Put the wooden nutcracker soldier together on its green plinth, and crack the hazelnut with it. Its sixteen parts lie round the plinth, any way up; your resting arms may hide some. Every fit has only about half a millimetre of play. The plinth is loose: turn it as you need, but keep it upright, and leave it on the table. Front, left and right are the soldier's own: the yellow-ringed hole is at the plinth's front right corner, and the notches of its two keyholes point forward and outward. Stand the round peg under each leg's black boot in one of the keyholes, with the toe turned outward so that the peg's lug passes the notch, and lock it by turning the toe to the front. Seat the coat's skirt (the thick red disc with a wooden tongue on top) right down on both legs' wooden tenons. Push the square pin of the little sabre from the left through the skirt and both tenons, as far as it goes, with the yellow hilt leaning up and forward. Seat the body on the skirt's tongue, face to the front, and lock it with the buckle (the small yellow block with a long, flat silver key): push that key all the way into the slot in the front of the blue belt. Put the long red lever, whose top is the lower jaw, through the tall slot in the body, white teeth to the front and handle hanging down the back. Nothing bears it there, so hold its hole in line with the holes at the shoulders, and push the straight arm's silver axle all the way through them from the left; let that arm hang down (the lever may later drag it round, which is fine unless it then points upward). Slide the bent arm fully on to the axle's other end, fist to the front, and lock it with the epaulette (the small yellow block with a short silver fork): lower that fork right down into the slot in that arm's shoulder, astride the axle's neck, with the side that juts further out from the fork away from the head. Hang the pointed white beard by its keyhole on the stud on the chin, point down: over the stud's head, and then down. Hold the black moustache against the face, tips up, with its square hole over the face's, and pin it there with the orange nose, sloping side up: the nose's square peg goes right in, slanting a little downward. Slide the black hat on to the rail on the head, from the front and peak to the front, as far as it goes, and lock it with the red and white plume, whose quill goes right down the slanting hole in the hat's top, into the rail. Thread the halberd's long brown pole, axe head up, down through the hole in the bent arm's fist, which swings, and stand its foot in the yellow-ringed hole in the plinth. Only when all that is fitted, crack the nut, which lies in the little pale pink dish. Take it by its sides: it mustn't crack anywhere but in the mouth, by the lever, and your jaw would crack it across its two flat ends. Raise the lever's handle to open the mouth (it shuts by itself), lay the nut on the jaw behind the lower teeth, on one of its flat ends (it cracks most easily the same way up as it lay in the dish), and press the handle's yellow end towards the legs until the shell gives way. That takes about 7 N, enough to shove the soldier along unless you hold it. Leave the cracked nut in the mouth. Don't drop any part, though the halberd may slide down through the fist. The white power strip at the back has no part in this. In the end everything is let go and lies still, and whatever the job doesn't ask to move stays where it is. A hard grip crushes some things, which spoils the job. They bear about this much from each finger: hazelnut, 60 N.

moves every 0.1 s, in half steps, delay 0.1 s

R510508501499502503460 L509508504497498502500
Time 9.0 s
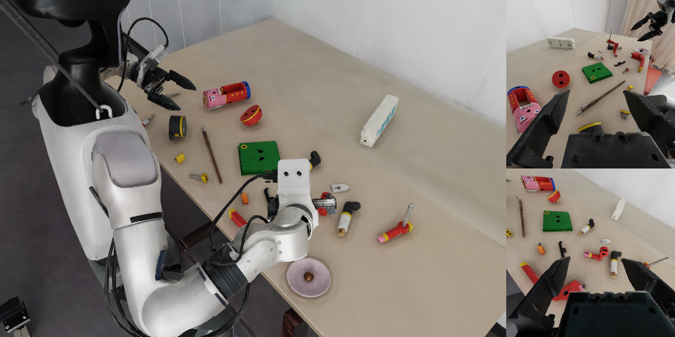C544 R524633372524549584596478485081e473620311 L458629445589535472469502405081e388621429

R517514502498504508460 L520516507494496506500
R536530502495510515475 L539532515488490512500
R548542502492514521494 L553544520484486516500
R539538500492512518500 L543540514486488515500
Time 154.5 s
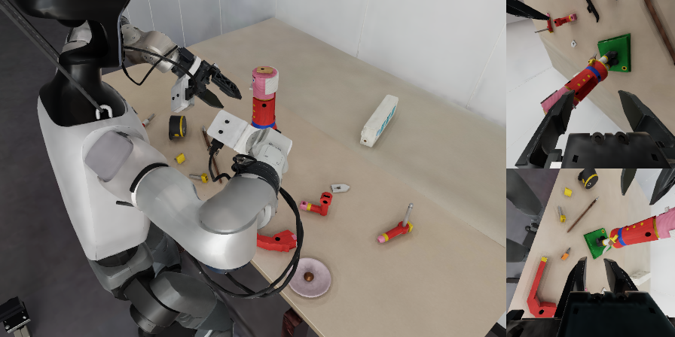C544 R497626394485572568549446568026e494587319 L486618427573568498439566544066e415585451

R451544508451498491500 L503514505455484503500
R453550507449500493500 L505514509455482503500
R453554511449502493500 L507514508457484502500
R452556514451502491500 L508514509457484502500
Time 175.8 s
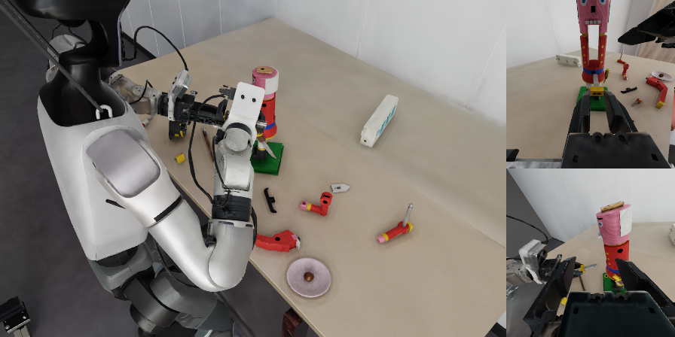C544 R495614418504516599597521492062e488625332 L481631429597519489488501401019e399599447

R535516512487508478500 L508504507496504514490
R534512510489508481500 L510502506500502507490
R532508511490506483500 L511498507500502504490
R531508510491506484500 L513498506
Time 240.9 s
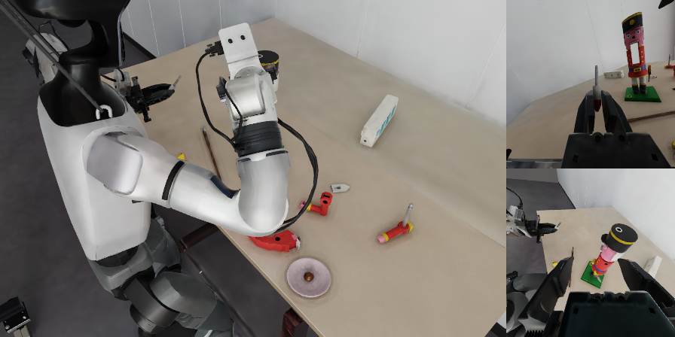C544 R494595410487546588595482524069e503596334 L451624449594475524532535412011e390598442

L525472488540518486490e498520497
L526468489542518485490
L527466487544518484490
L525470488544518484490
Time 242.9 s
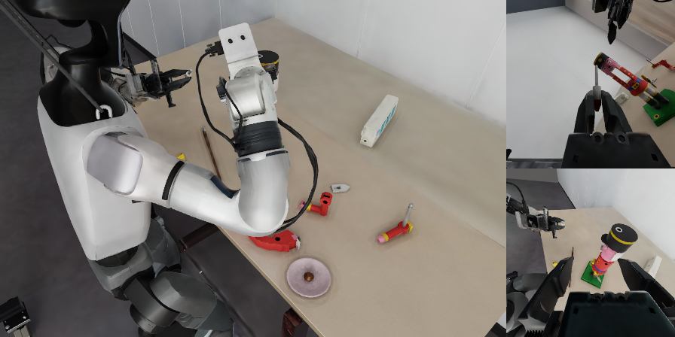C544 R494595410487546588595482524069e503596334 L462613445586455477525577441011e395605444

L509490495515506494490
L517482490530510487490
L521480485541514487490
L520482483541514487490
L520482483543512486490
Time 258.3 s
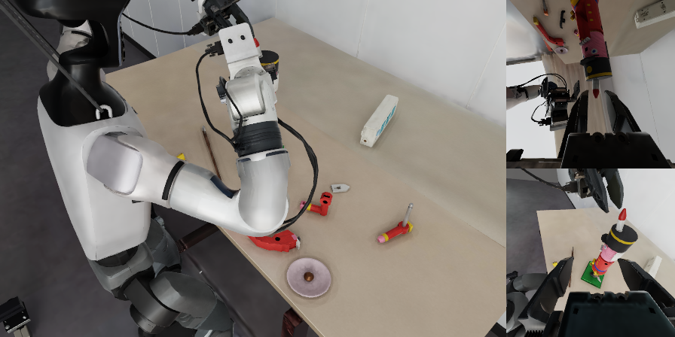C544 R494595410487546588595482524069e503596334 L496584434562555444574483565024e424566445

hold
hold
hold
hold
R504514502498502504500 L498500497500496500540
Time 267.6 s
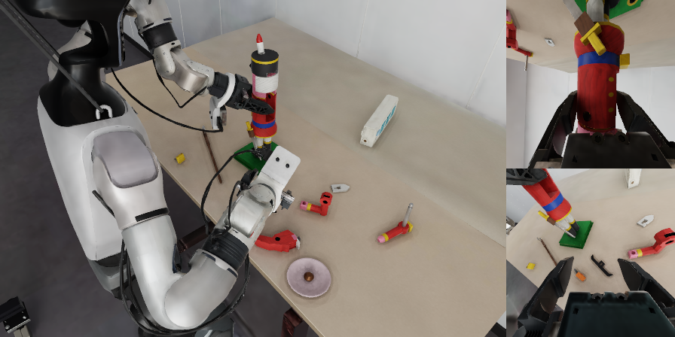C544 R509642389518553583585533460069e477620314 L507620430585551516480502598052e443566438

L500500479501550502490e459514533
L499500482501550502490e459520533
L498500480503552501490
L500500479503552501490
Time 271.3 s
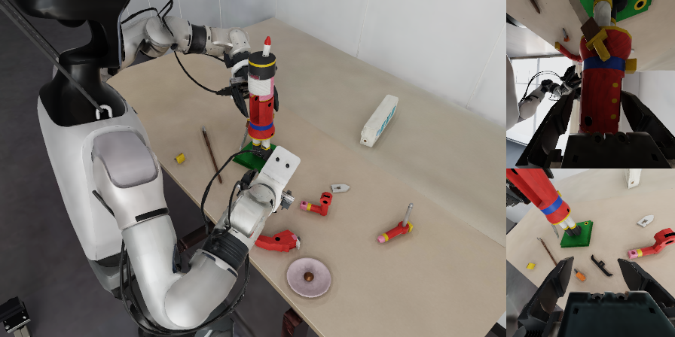C544 R509642389518553583585533460069e477620314 L505621424533551421591505541065e449588442

L505492501
L504494502
L499494505
L495492512
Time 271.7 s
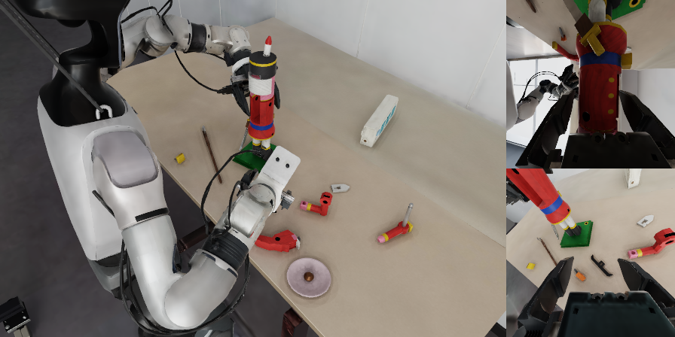C544 R509642389518553583585533460069e477620314 L505620424534552421591503541065e449587442

L488482528
L484474540
L482474541
L485482534
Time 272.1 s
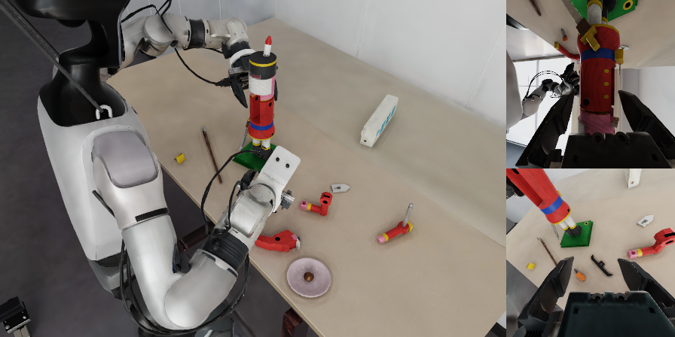C544 R509642389518553583585533460069e477620314 L504617428534552421591501540065e448587442

L490490522
L494500510
L496506505
L496506505
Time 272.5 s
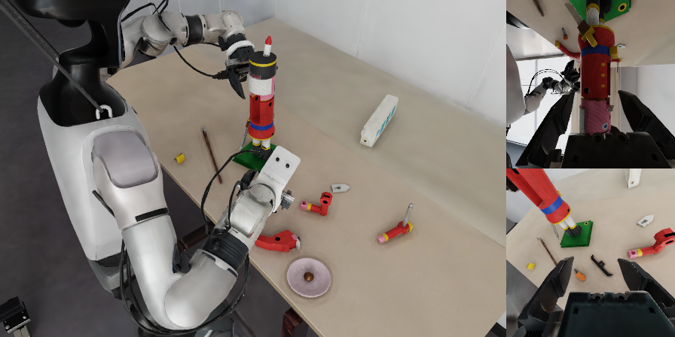C544 R509642389518553583585533460069e477620314 L503614431536551422591501542065e447587443

L498506504
L496506505
L498504504
hold
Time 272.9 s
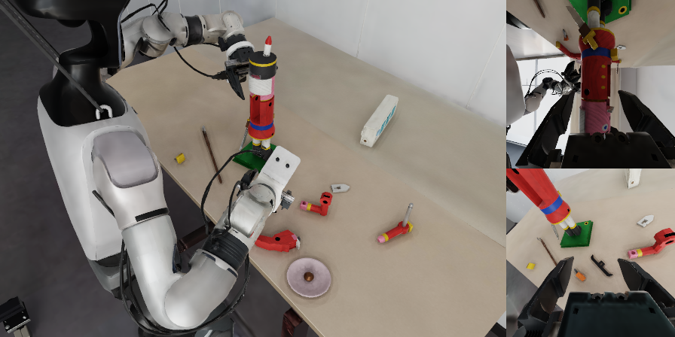C544 R509642389518553583585533460069e477620314 L502615432535551422591502542065e447588443

hold
hold
R513494495501504497468 L498498501496496500500
R525488488500508496468 L498494501492494498500
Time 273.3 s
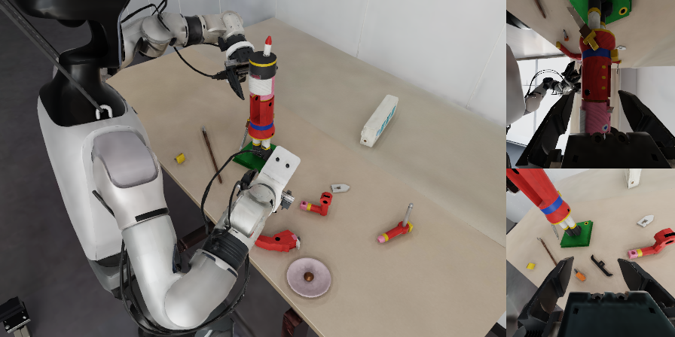C544 R509641389519553583585533460062e477620314 L502615432535551422591502542065e447588444

R550482478498518492481 L497488499485490497500
R568478470497524490500 L498482497478486494500
R563480473497522490500 L498482497478486494500
R566484471497524488500 L499482494478486494500
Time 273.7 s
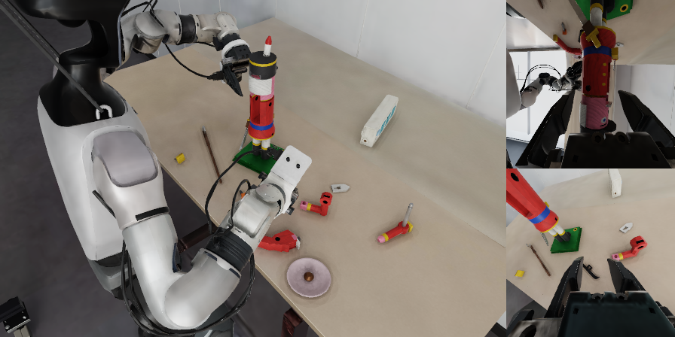C544 R518638385531553579582527450037e478619313 L500613434543543421587505549065e442587446

R572488469497526488500 L500480496475486494500
R584490465496530486500 L497478499474484495500
R561492474497520488500 L500484496481490495500
R560500472496520489500 L501482497481488495500
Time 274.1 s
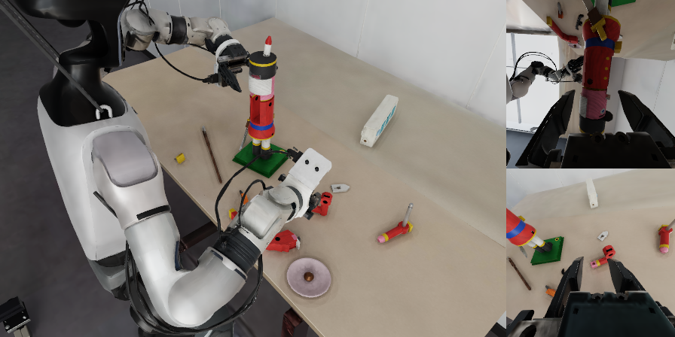C544 R528638381543553573577521439037e480618314 L500611434550534420583509556065e437586448

R570506469496524486500 L501482502479486496500
R584512465495528484500 L500478507475482496500
R558512476497520490500 L503482501482488497500
R555516475497518490500 L501484502481488495476
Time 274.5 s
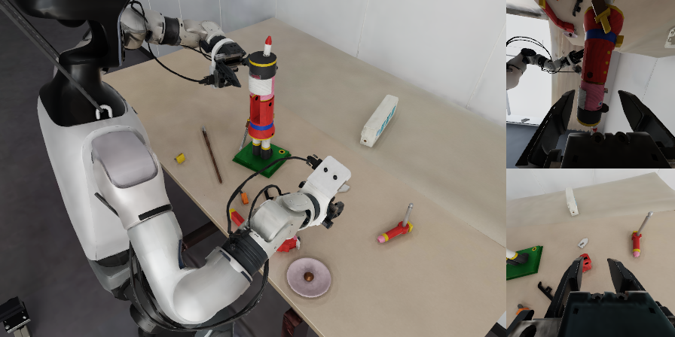C544 R539639376556551565569515429037e481619315 L499609436558525422577514562065e433586450

R559524475496520489500 L500484504479486496476
R572532469495524484500 L501480509475484496486
R553524476496518489500 L502482503482488497500
R552528474496518489500 L502484508478486499500
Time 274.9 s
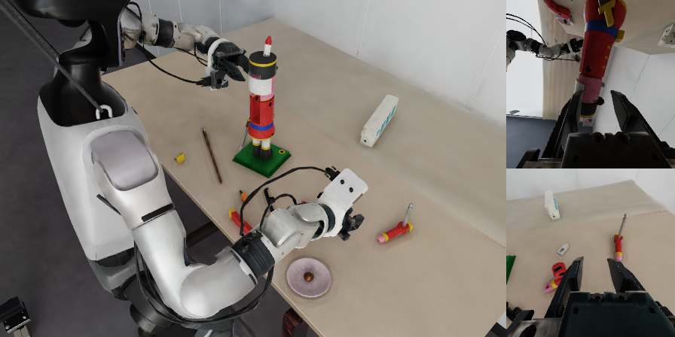C544 R549643371567548557560509421037e482622319 L498608438565516426571521567042e430587451

R558534476496518489500 L498484513474482499500
R559536477496518489500 L499484514474482499500
R548532479494516490500 L498482517469480499500
R537528483495512491500 L497484523466476501500
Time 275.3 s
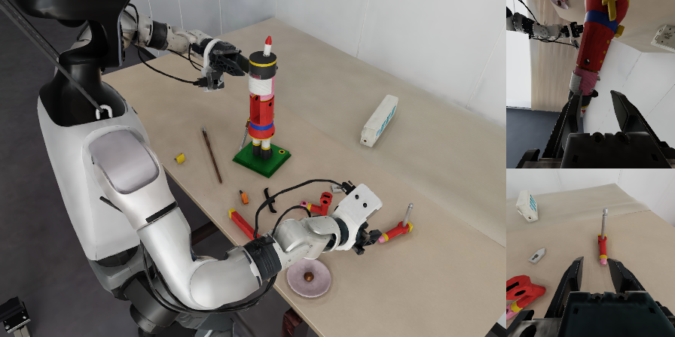C544 R559650367576545547550504414037e484624323 L497607442574507433563531571042e425587451

R523516491496506493500 L495488531463472503500
R512504497 L495488531461472504500
R504496502 L493494532461474504500
R501494506 L491496533459474505500
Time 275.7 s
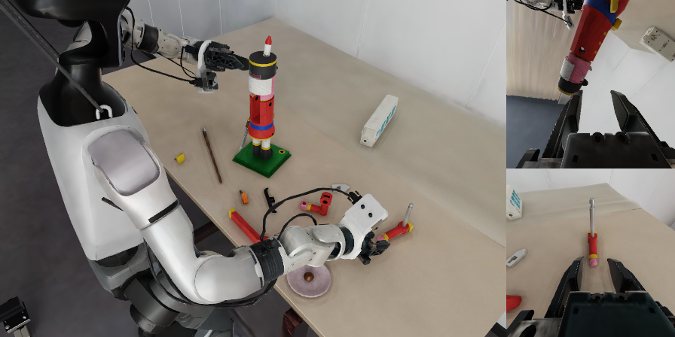C544 R562653365579544543547502412037e485625326 L496607447583498445550547573042e421588452

R502494508 L491502533460474507500
R502494508 L489504532461474509500
R501494506 L486510531460476512500e468508498
L486514531460476512500e470508497
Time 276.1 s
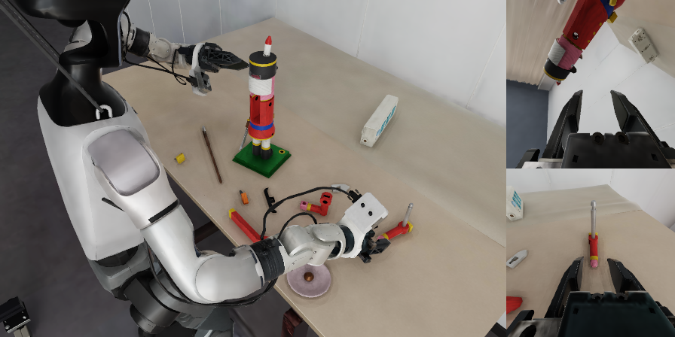C544 R562652365579544544548501412037e485625326 L492609455593493463532568567042e416588452

L486514527460478512500
L487512526462478510500
L482522524460478514500
L481528523459478517500
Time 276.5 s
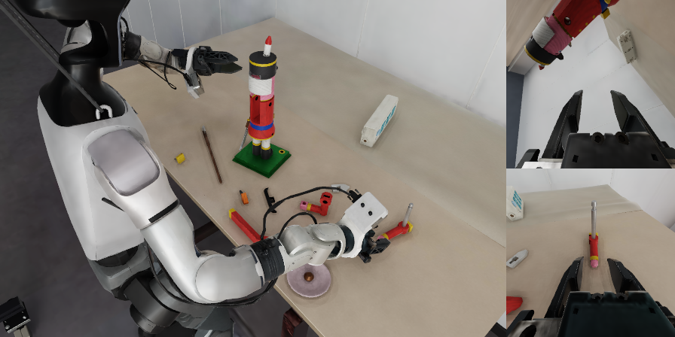C544 R562652365579544544548501412037e485625326 L489613460597494477518581556042e412589451

L479534519459480517500
L477538516457482518500
L475542512458482520500
L473542509458484520500
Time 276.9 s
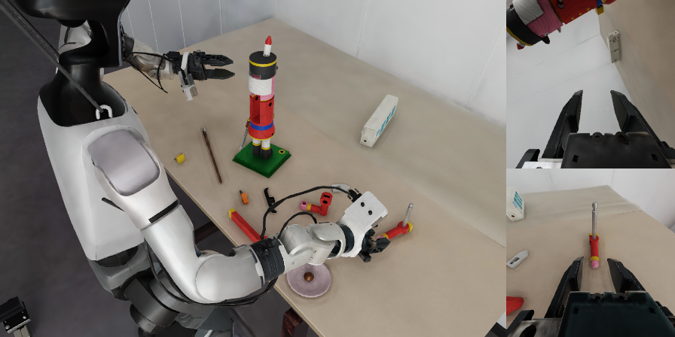C544 R562652366579543544548501412037e485625326 L484620465600502492501594534042e408588450

L476542502460486519500
L478538499465488516500
L482532497471490514500
L489520497480494509500
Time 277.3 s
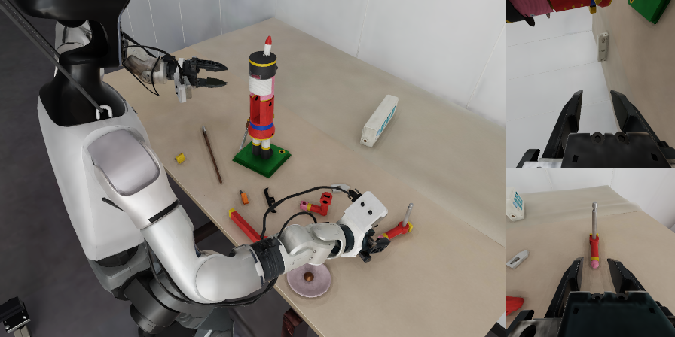C544 R562652366579543544548501412037e485625326 L480626466599511499489598515042e406588450

L490518494483496507500
L491518492483496507500
L489520493483496507500
L489518493483496507500
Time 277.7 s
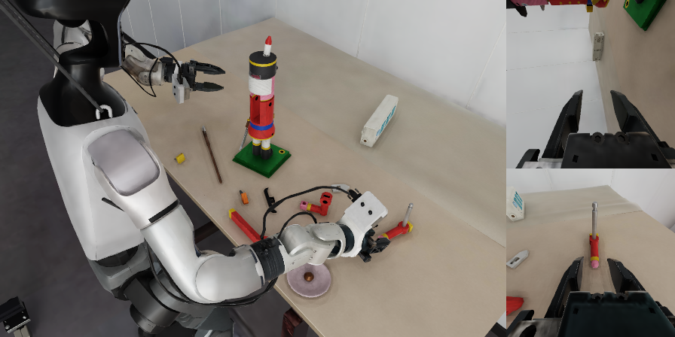C544 R562652366579543544548501412037e485625326 L479628466599515501485599508042e405588449

L489520493483496507500
L489518493483496507500
L493514492488498507500
L494508494493500504500
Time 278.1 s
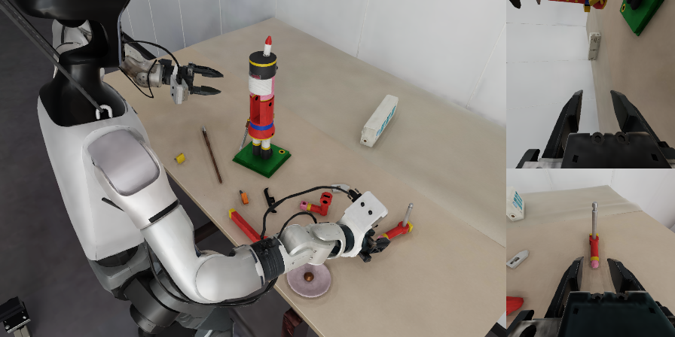C544 R562652366579543544548501412037e485625326 L477630465598518502482598500042e405588449

L497506495
L499504494
L499504494
L500504496
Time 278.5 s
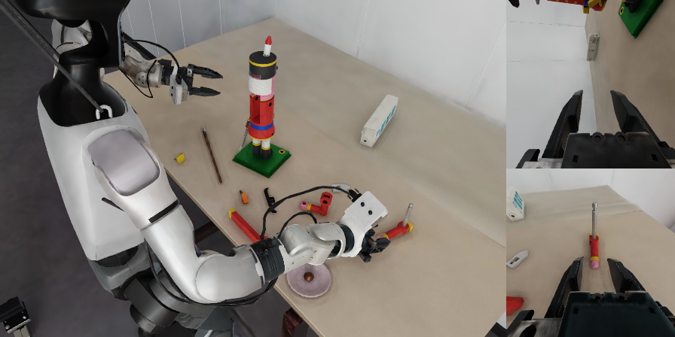C544 R562652366579543544548501412037e485625326 L477631465598520501480598498042e404588449

L500502496
hold
hold
hold
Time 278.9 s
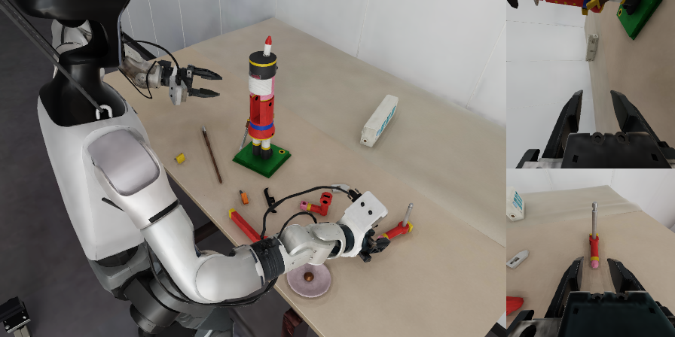C544 R562652366579543544548501412037e485625326 L476631464598520501480598498042e404588449

hold
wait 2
L489514497485496506500
L479530492471492514500
L472540484461490520500
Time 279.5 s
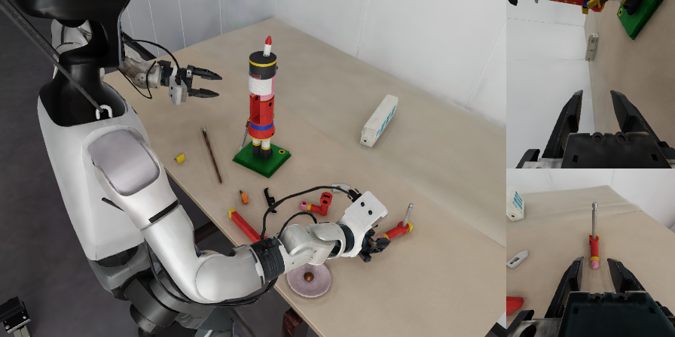C544 R562652366579543544548501412037e485625326 L475633464597523502478597491042e404587449

L470544476458492522500
L469542471457494521500
L469542467457494521500
L469538463456494519500
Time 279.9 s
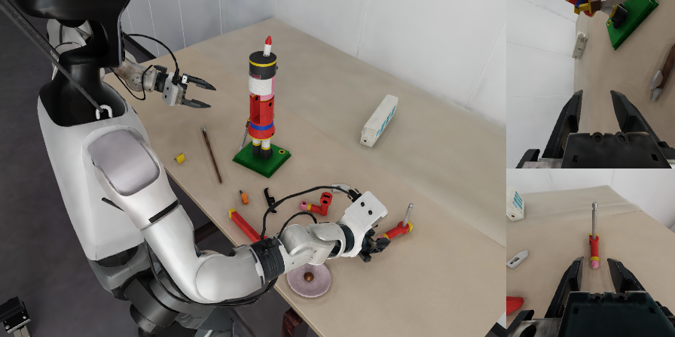C544 R562652366579543544548501412037e485625326 L471639461594534500468590469042e402587448

L470534460454494520500
L471530454454496520500
L473528453454498520500
L474524448453498518500
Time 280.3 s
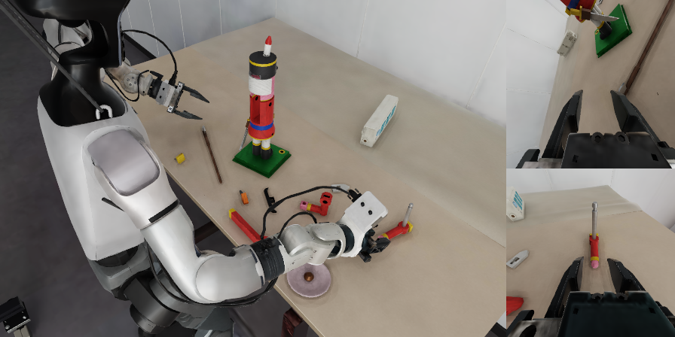C544 R562652366579543544548501412037e485625326 L465645453589545492459572444042e401587447

L473520446453498516500
L476514442453500516500
L476512442453500516500
L479506440451500515500
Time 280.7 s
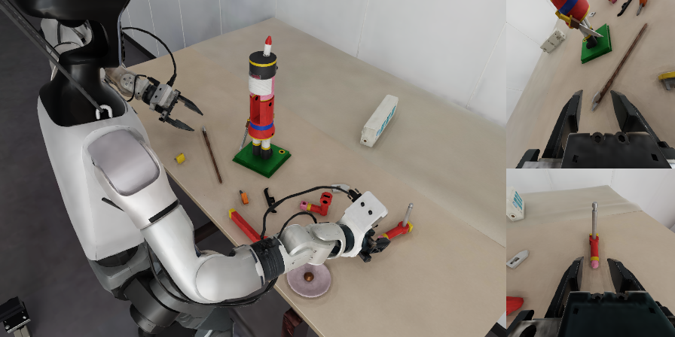C544 R562652366579543544548501412037e485625326 L461647444585549480454551427042e400586447

L480502438451500515500
L483496438451502512500
L484492437450502510500
L487486438450502510500
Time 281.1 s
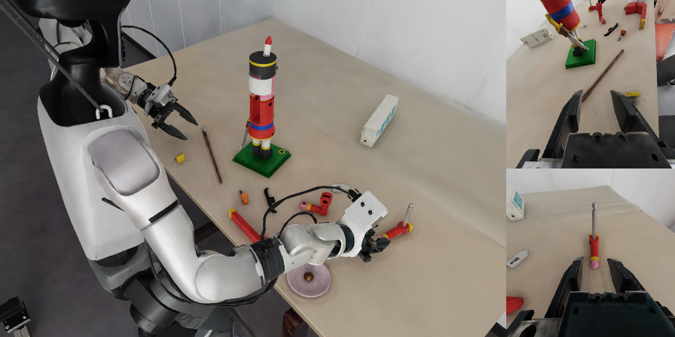C544 R562652366579543544548501412037e485625326 L459646434581548467451525417042e399586446

L489480437449502509500
L490474439449502509500
L494470441450502506500
L496468445450502506500
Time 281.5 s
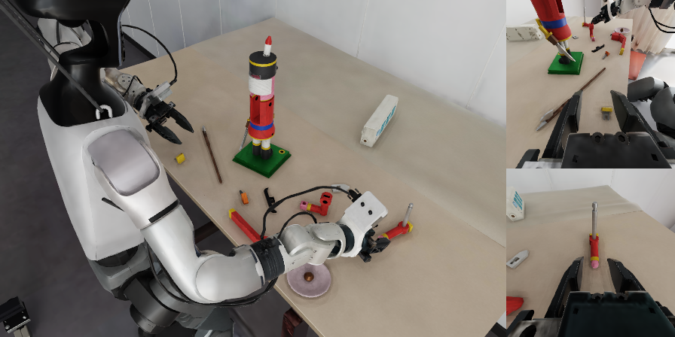C544 R562652366579543544548501412037e485625326 L458642425579540453450499414042e398586446

L498464445449502504500
L502458448448502502500
L506456450448502502500
L509452456450502501500
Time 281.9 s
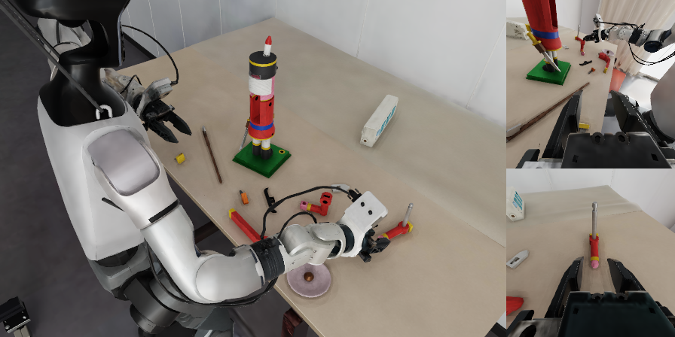C544 R562652366579543544548501412037e485625326 L459635417578526443449474418042e399586446

L510450457450502501500
L513452462451502499500
L514456469455500498500
L512464477467500499500e502512503
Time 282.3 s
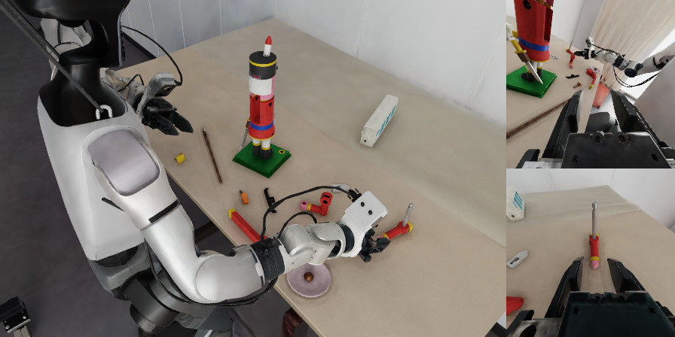C544 R562652366579543544548501412037e485625326 L462627411578509439449453428042e400587447

L511470482473500497500
L512474484477502497500
L512474488481502495500
L507478489483502498500
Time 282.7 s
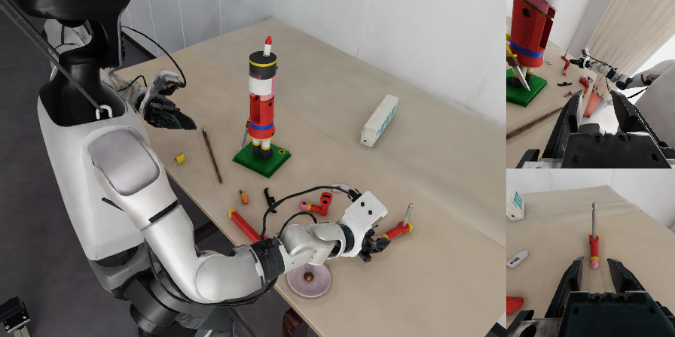C544 R562652366579543544548501412037e485625326 L464622410580500439450444434042e401589448

L506482487486502499500
L505482485486502499500
L505482485485502497500
L503486489487502498500
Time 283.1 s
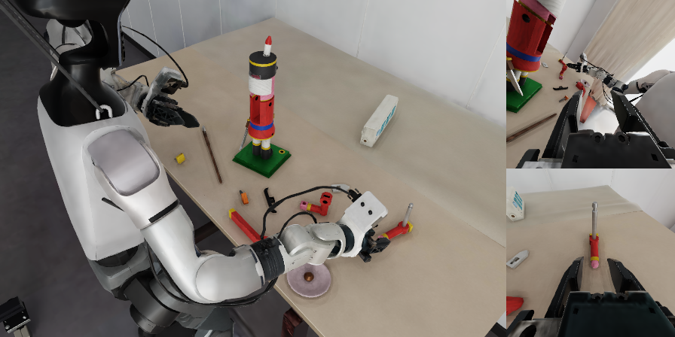C544 R562652366579543544548501412037e485625326 L466620409580495440450440438042e401589448

L501490490492504498500
L498492492
L498494492
L498498492
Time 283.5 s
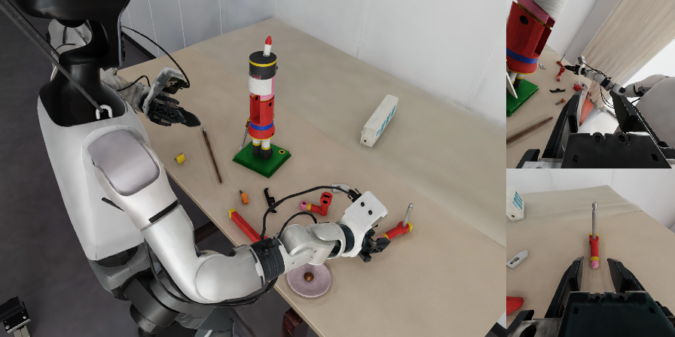C544 R562652366579543544548501412037e485625326 L466619409580493440449438440042e402590448

L498498492
L496498493
L497498495
L498500497
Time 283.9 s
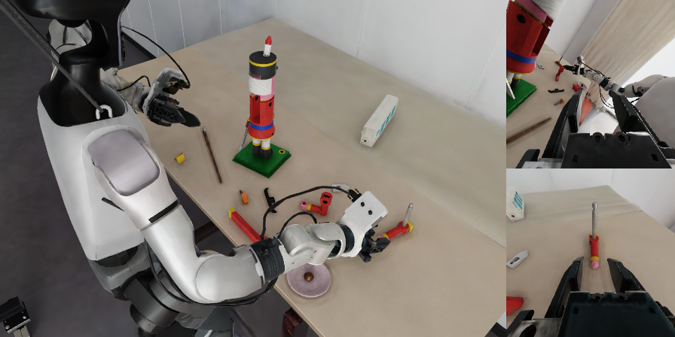C544 R562652366579543544548501412037e485625326 L466618408579492440449437441042e402590448

hold
hold
hold
hold
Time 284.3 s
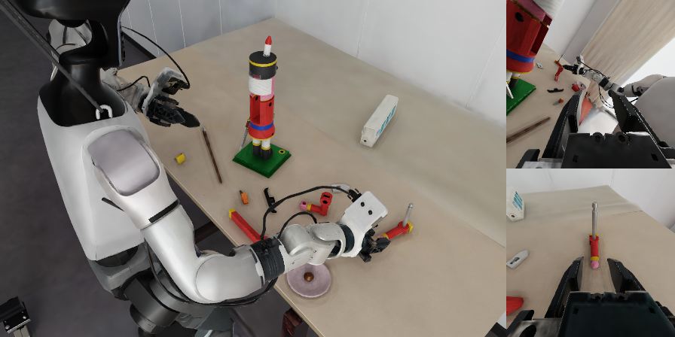C544 R562652366579543544548501412037e485625326 L466618408579492439449437442042e402590448

R507504505
R517508509
R525516511
R522524510
R521524508
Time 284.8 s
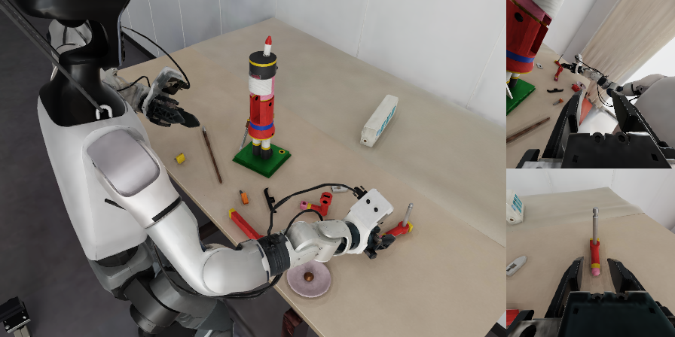C544 R566652368579542544548502412037e488625329 L466618408579492439448437442042e402590448

R512518505
R508516502
R508514507
R511512510
